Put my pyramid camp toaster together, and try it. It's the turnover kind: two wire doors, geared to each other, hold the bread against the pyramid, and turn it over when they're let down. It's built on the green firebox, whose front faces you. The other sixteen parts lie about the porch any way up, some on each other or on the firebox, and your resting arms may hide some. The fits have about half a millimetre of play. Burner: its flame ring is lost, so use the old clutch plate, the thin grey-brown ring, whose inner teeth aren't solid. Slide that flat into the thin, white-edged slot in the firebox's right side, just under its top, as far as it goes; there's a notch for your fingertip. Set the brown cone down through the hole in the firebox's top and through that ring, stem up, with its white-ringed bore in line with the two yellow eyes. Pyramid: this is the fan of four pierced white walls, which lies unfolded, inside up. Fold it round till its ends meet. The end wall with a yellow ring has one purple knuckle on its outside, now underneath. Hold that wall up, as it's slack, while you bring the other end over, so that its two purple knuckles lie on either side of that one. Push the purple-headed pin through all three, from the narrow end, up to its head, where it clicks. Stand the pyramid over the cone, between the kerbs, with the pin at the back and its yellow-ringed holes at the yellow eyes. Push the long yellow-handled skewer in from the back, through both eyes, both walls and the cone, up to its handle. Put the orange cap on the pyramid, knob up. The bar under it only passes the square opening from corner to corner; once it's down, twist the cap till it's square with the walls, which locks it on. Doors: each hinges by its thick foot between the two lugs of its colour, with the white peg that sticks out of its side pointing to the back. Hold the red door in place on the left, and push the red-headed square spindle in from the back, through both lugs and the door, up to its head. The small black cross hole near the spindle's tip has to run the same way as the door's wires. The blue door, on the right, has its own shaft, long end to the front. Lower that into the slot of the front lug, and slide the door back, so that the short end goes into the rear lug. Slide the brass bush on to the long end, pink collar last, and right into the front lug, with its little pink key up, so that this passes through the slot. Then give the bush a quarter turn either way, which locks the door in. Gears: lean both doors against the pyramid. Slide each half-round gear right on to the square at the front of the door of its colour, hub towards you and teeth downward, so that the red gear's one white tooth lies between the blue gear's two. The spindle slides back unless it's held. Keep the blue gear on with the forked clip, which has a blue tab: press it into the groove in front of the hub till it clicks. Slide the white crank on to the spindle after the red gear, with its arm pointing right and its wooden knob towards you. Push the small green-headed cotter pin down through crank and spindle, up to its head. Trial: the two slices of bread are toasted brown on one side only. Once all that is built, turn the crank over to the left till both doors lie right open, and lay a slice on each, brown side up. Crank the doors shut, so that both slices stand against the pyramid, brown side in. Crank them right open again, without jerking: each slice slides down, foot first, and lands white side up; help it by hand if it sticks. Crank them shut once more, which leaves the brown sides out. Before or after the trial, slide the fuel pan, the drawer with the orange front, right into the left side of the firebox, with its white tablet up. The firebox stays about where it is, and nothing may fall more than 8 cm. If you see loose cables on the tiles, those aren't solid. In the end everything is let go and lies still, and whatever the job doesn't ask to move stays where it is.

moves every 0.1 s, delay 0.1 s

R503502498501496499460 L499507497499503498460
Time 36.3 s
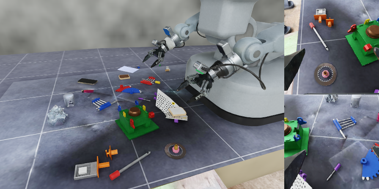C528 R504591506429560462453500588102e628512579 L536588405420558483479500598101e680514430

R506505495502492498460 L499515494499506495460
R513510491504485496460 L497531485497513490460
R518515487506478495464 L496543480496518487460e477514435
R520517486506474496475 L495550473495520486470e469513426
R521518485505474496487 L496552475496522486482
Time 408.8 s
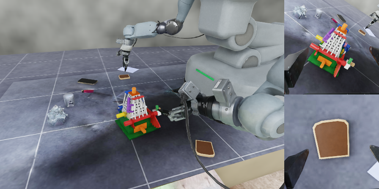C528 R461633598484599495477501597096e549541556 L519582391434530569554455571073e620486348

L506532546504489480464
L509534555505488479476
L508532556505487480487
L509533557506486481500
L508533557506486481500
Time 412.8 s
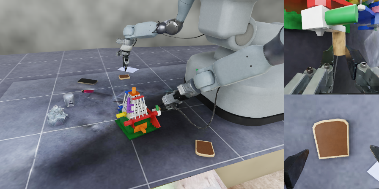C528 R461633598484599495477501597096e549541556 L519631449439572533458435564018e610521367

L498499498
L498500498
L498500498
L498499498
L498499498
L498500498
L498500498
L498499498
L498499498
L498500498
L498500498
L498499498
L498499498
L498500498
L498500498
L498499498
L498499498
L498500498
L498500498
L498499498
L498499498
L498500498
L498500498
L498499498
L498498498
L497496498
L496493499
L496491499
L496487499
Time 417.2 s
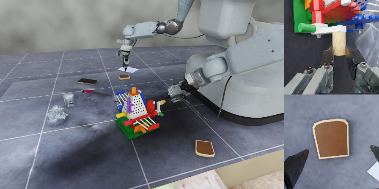C528 R461633598484599495477501597096e549541556 L524615440439572533458435564018e618508358

L502499489
L501501490
L501501490
L502502489
L500502492
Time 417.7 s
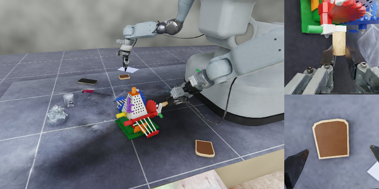C528 R461633598484599495477501597096e549541556 L527616436439572534458435564018e620506357

L500502492
L501503491
L501504491
L500504492
L500504492
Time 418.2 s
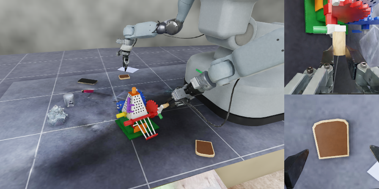C528 R461633598484599495477501597096e549541556 L527616435439572534459435564018e621505356

L500503492
L500503493
L500503494
L499502494
L499502494
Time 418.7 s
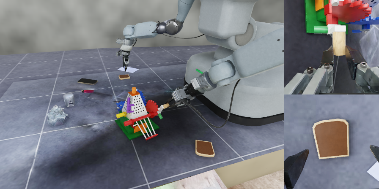C528 R461633598484599495477501597096e549541556 L528617435439572534459435564018e621505356

L499502494
L499502494
L499502494
L499502495
L499502495499499500514
L499502495499499500514
L499502495499499500511
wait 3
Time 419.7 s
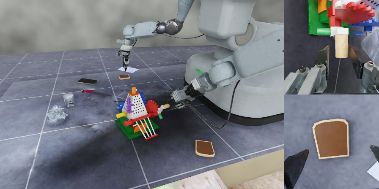C528 R461633598484599495477501597096e549541556 L527617433439572533458435564030e622503356

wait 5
L504495498
L508490495
L514486493501500499500
L519485493501499498500
L527500483501493488500
L534516476501488479500
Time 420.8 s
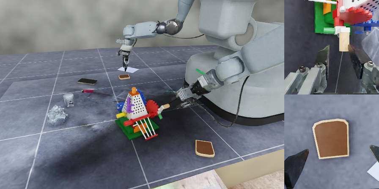C528 R461633598484599495477501597096e549541556 L536614427443577529449439561030e625498353

L534522470499485477540
L534523468498483477540
L533518468497483478540
L534515465495482478537
L532515465494481479525e503506503
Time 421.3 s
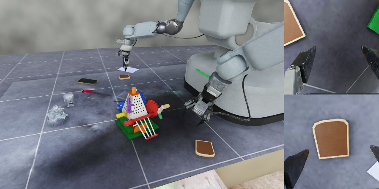C528 R461633598484599495477501597096e549541556 L556626409475596513413472540083e626496353

L530517467493481481513e502512506
L525522475494485485500
L520526481495489489500
L513521488497493493500
L508514493498496495500
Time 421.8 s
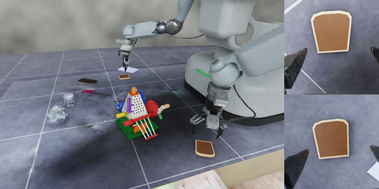C528 R461633598484599495477501597096e549541556 L568636397498600500402498519096e625500355

L504507497499498498500
L500502500
hold
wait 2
L500509500
L499515500
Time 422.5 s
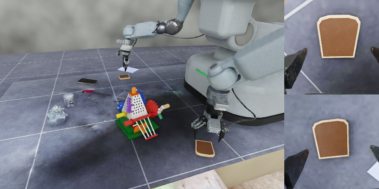C528 R461633598484599495477501597096e549541556 L569639396500600499401500517096e624503356

L500517500
L500514499
L502509500
L502507501
L502508502
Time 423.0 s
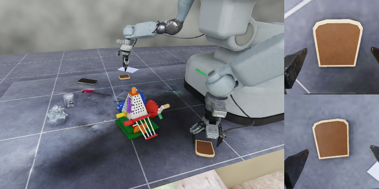C528 R461633598484599495477501597096e549541556 L568644395500600499401500516096e623506357

L502509502
L502507502
L502506502
L502507503
L502507503e503507505
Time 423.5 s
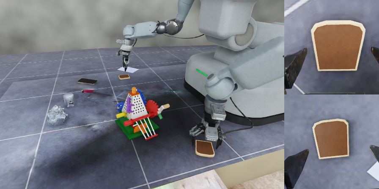C528 R461633598484599495477501597096e549541556 L568647395500600499401500516096e623508358

L502504502500500499460e503505504
L501501501500500499460
L500500501500500500460
L500501502500500500460
L500501502501500500460
